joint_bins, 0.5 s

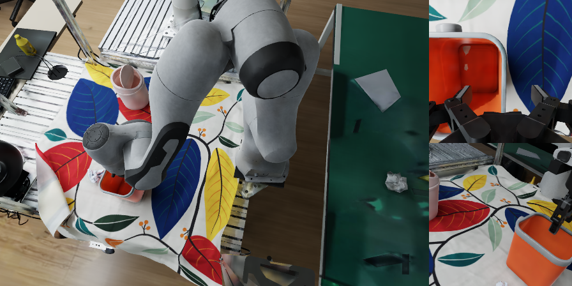R joints 28 0 -1 -147 0 147 72, 400 201 156, 0 0 -100, -100 0 0, 82. Camera 69 386 998, 10 -41 -91, -97 -23 0

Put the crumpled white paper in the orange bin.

125 155 119 171 132 112 58 254
